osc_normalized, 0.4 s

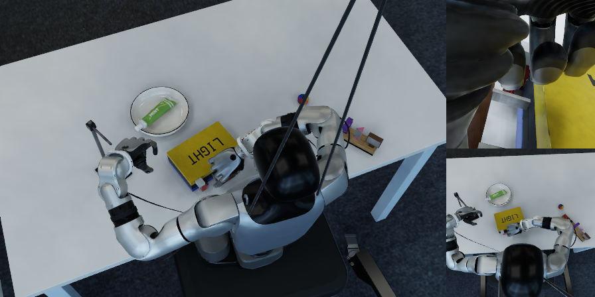R 209 51 40, -13 -11 -99, -34 94 -5, 58, tips -36 59 134, -34 133 130, -32 75 77, -47 78 73, -57 80 60. L 229 244 187, -22 -46 -86, 91 -42 -1, 42, tips 11 70 134, 10 125 131, 14 82 77, 29 84 75, 42 84 66. Camera -418 243 1305, 49 -14 -86, -28 -96 0

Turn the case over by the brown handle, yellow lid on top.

[0.022, -0.045, -0.029, 0.027, -0.068, 0.086, 0.62, 0.000, 0.000, 0.000, 0.000, 0.000, 0.000, 0.000, 0.000, 0.000, 0.000, 0.000, 0.000, 0.000, 0.000, 0.000, 0.000, 0.000, 0.000, 0.000, 0.000, 0.000, 0.01, 0.000, 0.000, 0.000, 0.000, 0.000, 0.000, 0.000, 0.000, 0.000, 0.000, 0.000, 0.000, 0.000, 0.000, 0.000]
